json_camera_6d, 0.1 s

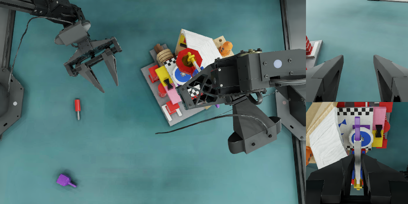R 113 -37 556, -6 2 100, -91 41 -7, 7. L -120 -49 711, 47 88 2, -88 47 3, 35. Camera 784, 3 -21 -98
{"right": {"position": [0.113, -0.037, 0.556], "rotation": [0.409, 0.913, 0.005, -0.910, 0.408, -0.067], "gripper": 0.007}, "left": {"position": [-0.120, -0.049, 0.711], "rotation": [-0.015, 0.035, -0.999, -0.883, 0.469, 0.030], "gripper": 0.035}}

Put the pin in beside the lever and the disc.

{"right": {"position": [0.113, -0.037, 0.556], "rotation": [0.410, 0.912, 0.005, -0.910, 0.409, -0.066], "gripper": 0.000}, "left": {"position": [-0.182, -0.056, 0.741], "rotation": [0.059, 0.187, -0.981, -0.967, 0.256, -0.010], "gripper": 0.036}}
